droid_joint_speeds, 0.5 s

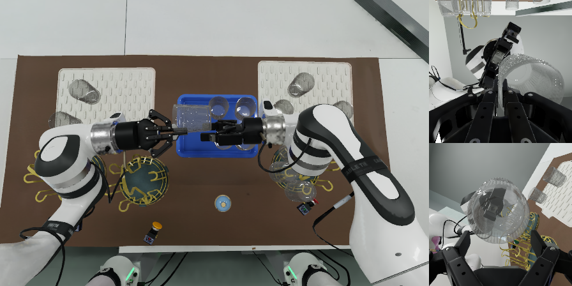R joints 21 12 -2 -114 100 106 -64, 545 25 296, -1 100 -3, 46 -2 -89, 87. L joints -11 2 -3 -123 -99 102 -53, 542 73 318, 8 -100 0, 100 8 1, 8. Camera 449 -1 856, 12 -2 -99, -1 -100 2

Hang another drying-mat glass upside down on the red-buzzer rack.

[-0.02, 0.07, 0.00, 0.13, -0.02, -0.02, 0.06, 0.00, 0.00, 0.00, 0.01, 0.00, 0.00, 0.00, 0.00, 1.00]
